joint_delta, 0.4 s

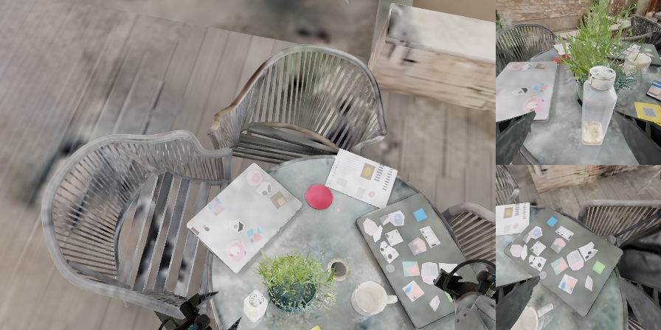R joints -58 32 30 -120 129 18 -24, 329 -515 277, 51 -26 -82, -44 -90 0, 82. L joints 125 -29 -53 -141 -24 11 22, 231 34 177, 68 -57 -46, -65 -76 0, 83. Camera 55 -16 1313, 46 3 -89, 11 -99 2

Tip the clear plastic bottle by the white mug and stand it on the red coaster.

R503513485507499498516500 L484470530507531519493500
